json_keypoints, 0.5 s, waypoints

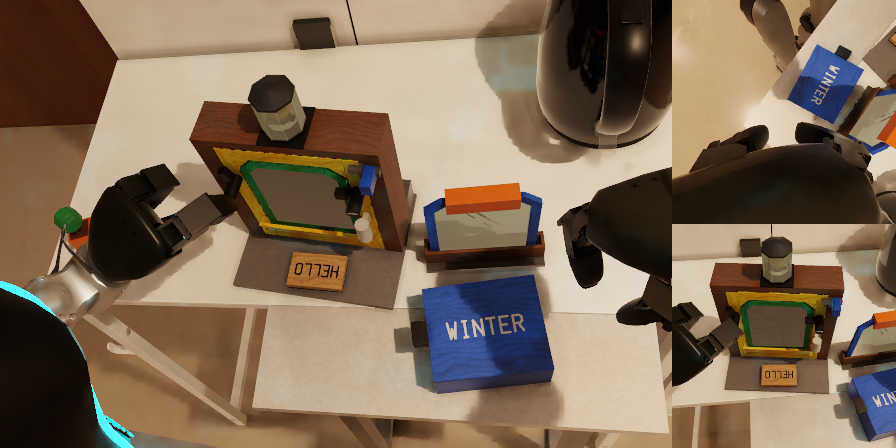R 251 -262 185, -25 21 -94, 72 69 -3, 26, tips -30 66 127, -26 99 122, -56 44 54. L 313 108 147, 75 -47 -47, 0 -71 71, 27, tips 7 67 131, 3 100 133, 43 41 59. Camera 22 -196 708, 44 27 -86, 21 -96 -20
{"right": {"points": [281.1, -287.7, 298.5, 234.8, -278.0, 185.8, 267.9, -246.1, 184.3], "thumb": [-30.0, 65.9, 126.8], "index": [-26.5, 99.3, 121.7], "middle": [-56.0, 44.4, 54.1]}, "left": {"points": [222.3, 163.9, 203.2, 312.5, 91.3, 163.8, 312.5, 124.6, 130.5], "thumb": [6.9, 67.4, 130.9], "index": [3.1, 100.5, 133.4], "middle": [43.0, 41.0, 58.7]}}

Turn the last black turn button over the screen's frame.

{"right": {"points": [282.2, -295.5, 300.8, 233.0, -284.2, 188.7, 272.6, -248.1, 187.8], "thumb": [-30.0, 66.5, 126.7], "index": [-26.3, 98.8, 121.6], "middle": [-56.0, 44.4, 53.8]}, "left": {"points": [221.8, 163.5, 203.1, 312.3, 88.7, 166.3, 312.4, 127.3, 128.1], "thumb": [6.9, 67.6, 130.8], "index": [2.9, 99.8, 133.2]}}
